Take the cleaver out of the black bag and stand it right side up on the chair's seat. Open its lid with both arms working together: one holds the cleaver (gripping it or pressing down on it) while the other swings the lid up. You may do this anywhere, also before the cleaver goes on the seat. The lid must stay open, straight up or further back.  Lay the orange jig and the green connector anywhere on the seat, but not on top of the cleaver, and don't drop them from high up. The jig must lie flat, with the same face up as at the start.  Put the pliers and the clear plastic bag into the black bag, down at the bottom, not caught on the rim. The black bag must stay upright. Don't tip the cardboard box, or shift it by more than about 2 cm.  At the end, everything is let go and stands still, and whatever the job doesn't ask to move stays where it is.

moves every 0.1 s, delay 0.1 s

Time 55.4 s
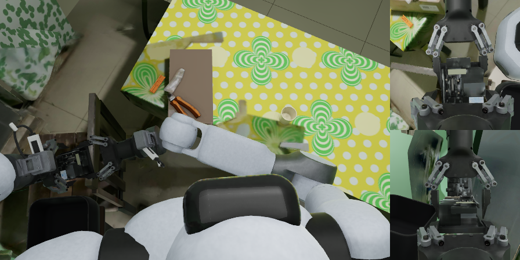C571 R415723305404519481477479595076e572714291 L413722304518593532523528407089e379608210

L499502499500500500472
L499501499500500500480
L499500499500500500487
L499500499500500500487
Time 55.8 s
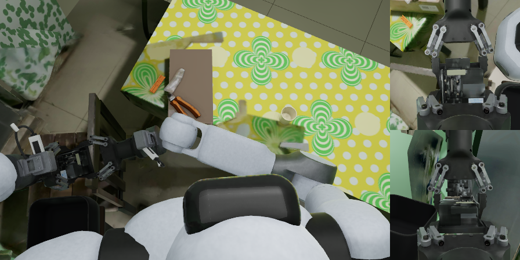C571 R415723305404520482478479595076e572714291 L414723304518593533523528407075e379608210

L499500499500500500487
L499501499
L499501499
L499500500
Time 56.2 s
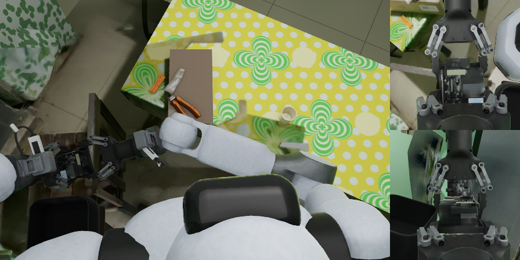C571 R415723305404520481477479595076e572714291 L413723304518593533524528407075e379608210

hold
R500500500500500500516
R500500500500500500516
R501502501500500499512
R502505502
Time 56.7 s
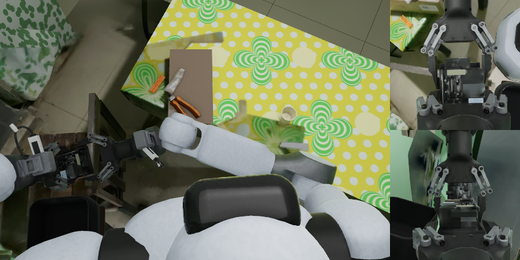C571 R414722304404519481477479595088e572714291 L413723304518593533524528407075e379608210

R501504502
R501504501
R501504501
R515501504 L485502500
R528497508 L470504499500498499490
R535496511 L459505498499496499490
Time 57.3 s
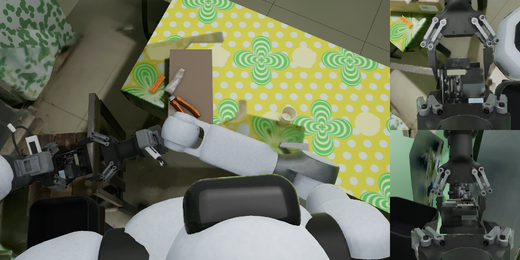C571 R418721305404519481477479595089e575713290 L410723304519593533523528407075e379608210

R534494508500502500500 L464504508499495497490
R534494507 L469503519500494494490
R533494507500502499500e532491495 L472502526501493493490
R533494509500506500500 L470505527500492495490
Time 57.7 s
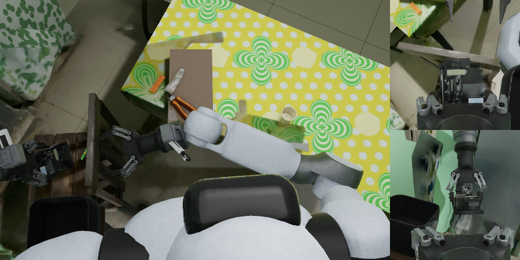C571 R432718308403519483479479596089e588711288 L397725308523592533531525408075e378610212

R534494509499509500500 L472507526500492495490e488515520
R534495506498509500500 L475507525500493495490e490514519
R533494509499509500500 L479513519499493496490
R534497512499510500500 L485517516499493497490
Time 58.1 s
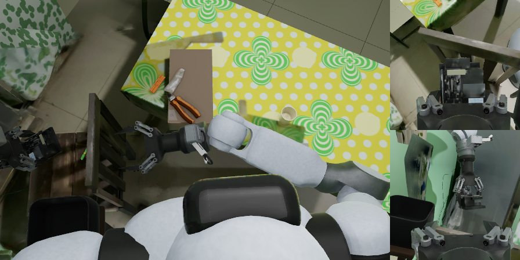C571 R445714312402518494490480598089e601708281 L388729318526590534542521412075e374617219

R531498512499510500500 L490518512498494498490
R530500513498510500500 L493520509498494499490
R530501517498511500500 L495523508498493499490
R529503517498511500500 L497522505498494499490
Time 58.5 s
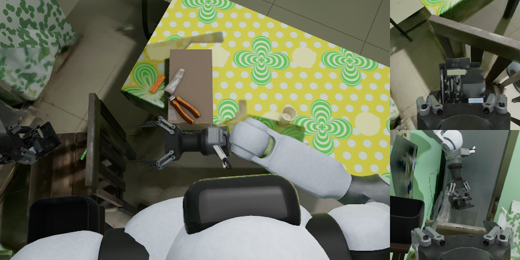C571 R458713318402517508505482598089e612704272 L384736323525591534551518416075e371623225

R527503517498510500500 L499527504497494500490
R528505519498510500500 L500533504496492501490
R529505521499511500500 L503537503495492501490
R528507521498512500500e513492478 L503536502496493501490
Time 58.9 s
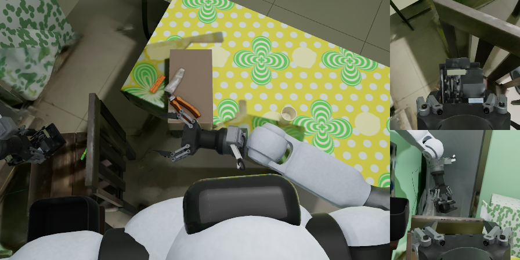C571 R469713326404516523520485597089e620699263 L384748325520592532559515421075e369630231

R528506522498512500500e511493479 L502536503496492501490
R528507522498511500500 L503537502495492501490
R528507522498511500500 L503537503496493501490
R528507522498512500500 L503536502496493501490
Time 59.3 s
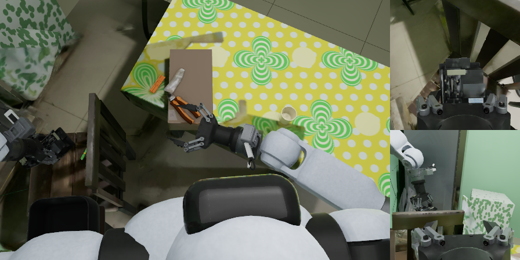C571 R480714335409515538536488592089e624696256 L385763327515595529567512427075e369640238

R528507522498512500500 L502536501495492501490
R528507522498511500500 L502536502496492501490
R528507522498511500500 L502537503496492501490
R528507522498511499500 L501537501495493502490e506532513
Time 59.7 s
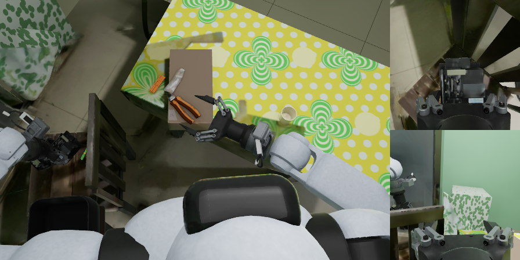C571 R492715344416514552551491585089e627693251 L386777328510596525575509434075e370650245

R528508522498511499500 L501536502496493502490e508533512
R528507522498512500500e501499487 L502536504496492501490
R528508522498512500500e500500487 L501536504496492501490
R529508522498512500500 L502535504496492501490
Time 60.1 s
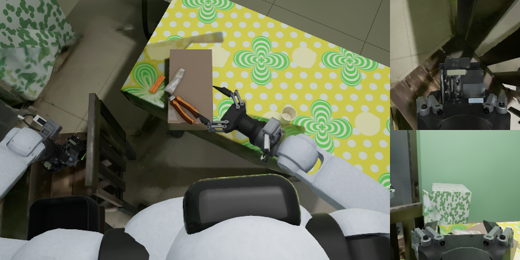C571 R503716354426515565565493576089e629691247 L388792329505598519581507442075e373663251

R529508523498511500500 L501536501496493502490
R528508522498511500500 L501536501496493502490
R529508523498512500500 L503536499496494501490
R529509522498512500500 L503536498496495501490
